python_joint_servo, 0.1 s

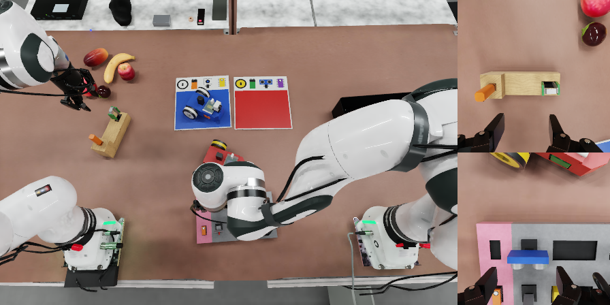R joints 60 28 23 -115 -13 142 87, 59 74 83, -5 0 -100, 9 -100 0, 74. L joints 35 -26 -37 -148 -19 126 -62, 409 517 235, 0 1 -100, 97 -26 0, 57. Camera -56 18 936, 36 1 -93, 0 -100 -2
right.servo_j([1.040, 0.495, 0.410, -2.014, -0.232, 2.473, 1.520])
right.gripper.move(0.074)
left.servo_j([0.611, -0.452, -0.644, -2.586, -0.335, 2.207, -1.087])
left.gripper.move(0.057)

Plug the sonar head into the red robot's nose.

right.servo_j([1.062, 0.479, 0.381, -2.015, -0.271, 2.465, 1.565])
left.servo_j([0.614, -0.435, -0.646, -2.579, -0.335, 2.212, -1.088])
left.gripper.move(0.058)
